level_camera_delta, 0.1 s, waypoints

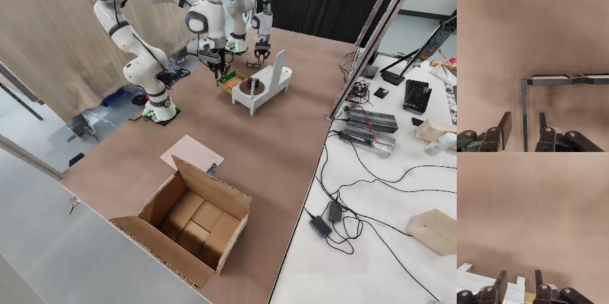R -61 592 947, 0 100 0, -87 0 49, 36. L 271 827 1562, -1 100 -3, -98 0 18, 34. Camera 864, -1 81 58, 100 2 0

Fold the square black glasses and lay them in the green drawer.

R499500500500499500499 L500505496500499500466
